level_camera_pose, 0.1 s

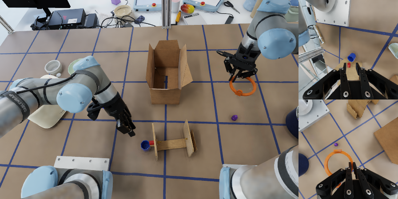R 319 626 445, -8 99 -11, -82 0 58, 11. L -123 644 226, 36 83 -42, -7 48 88, 36. Camera 775, -7 87 49, 100 8 0
R580657361492599489418500558011 L469661306536583458493548588036

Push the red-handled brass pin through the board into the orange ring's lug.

R577654359492599489420500560000 L470661305538581456493550586036
